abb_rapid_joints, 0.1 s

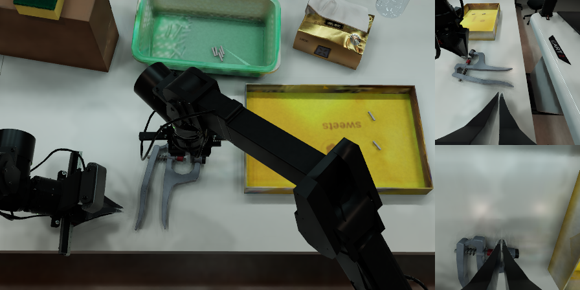R joints 45 139 117 -66 5 46, 346 36 15, 10 0 -100, -1 -100 0, 2. L joints 0 91 39 -37 56 92, 229 161 40, -1 -83 -56, -100 2 -1, 0. Camera 3 3 850, 39 -2 -92, 0 -100 2
T_ROB_R: MoveAbsJ [45.3,139.0,116.9,-65.6,4.8,46.1], vmax, fine, tool0;
T_ROB_R: g_MoveTo 2.3;
T_ROB_L: MoveAbsJ [0.4,91.4,39.1,-36.7,55.5,92.4], vmax, fine, tool0;
T_ROB_L: g_MoveTo 0.0;

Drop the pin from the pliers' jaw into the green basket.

T_ROB_R: MoveAbsJ [45.1,140.0,121.6,-69.6,4.5,45.8], vmax, fine, tool0;
T_ROB_R: g_MoveTo 0.0;
